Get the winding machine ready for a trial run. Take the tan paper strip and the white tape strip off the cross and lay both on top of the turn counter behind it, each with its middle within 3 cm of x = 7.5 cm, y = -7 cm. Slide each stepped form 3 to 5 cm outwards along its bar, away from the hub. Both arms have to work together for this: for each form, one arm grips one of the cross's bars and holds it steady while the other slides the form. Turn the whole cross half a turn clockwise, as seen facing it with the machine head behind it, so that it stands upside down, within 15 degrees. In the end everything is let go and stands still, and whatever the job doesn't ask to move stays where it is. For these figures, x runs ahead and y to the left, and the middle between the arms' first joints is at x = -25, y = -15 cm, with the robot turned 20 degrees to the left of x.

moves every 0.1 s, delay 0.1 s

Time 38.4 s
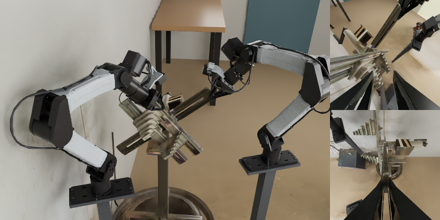C530 R545653531438578508509497600012 L496647507557570542566491425041

R531555496500500497500 L505475502506525492500
R528556496500500497500 L506475503507525492500
R525559495499500497500 L506475505508525491500
R521560496499500497500 L506474508509524491500
R519558496499500498500 L506475509509524491500
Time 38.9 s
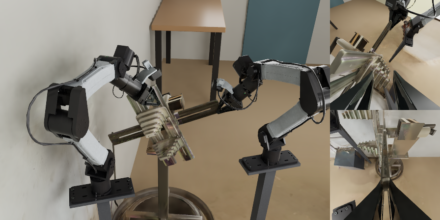C530 R553669530435575509510496599012 L494644511569566529547489412041

R515557496499500499500 L506475511510524491500
R512556496500500499500 L506476514510523490500
R510555496500500499500 L506476516511522490500
R505553496500500500500 L505476517511522490500
R502550496499500500500 L505477518511521490500
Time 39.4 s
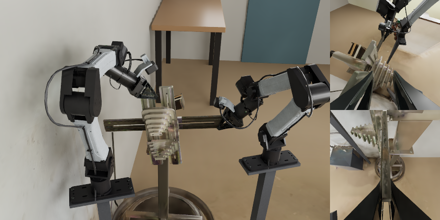C530 R554691531431572509509497600012 L493641517579561511522489403041

R501543496499501500500 L505478518512519490500
R502533496 L505480514511516491500
R502527496 L504480513510514491500
R501524496500502498500 L502482515510511492500
R501523496 L501485518510509493500
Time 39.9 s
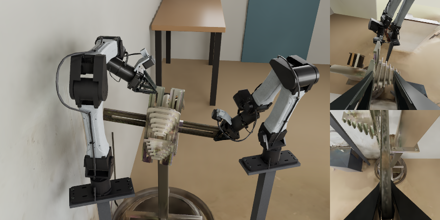C530 R552703532429569509509497600012 L494637520584554496502490401041

R502519496 L500487519511507495500
R502516496499501498500 L498489521511506496500
R503515496 L497490523511504496500
R503514496 L496491524510504496500
R503514496 L496491525510503496500
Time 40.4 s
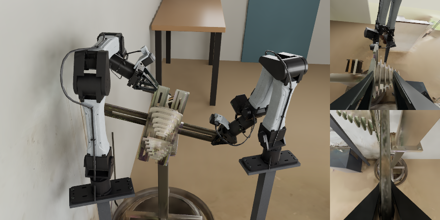C530 R550707532428569508509497600012 L494636521585551489493491401040

R503513496 L496492526510502496500
R504510496500502498500 L500493512506502497500
R505507496 L502491506505502497500
R506505495500502498500 L502491504503501497500
R506505495500502497500 L502491504502500497500
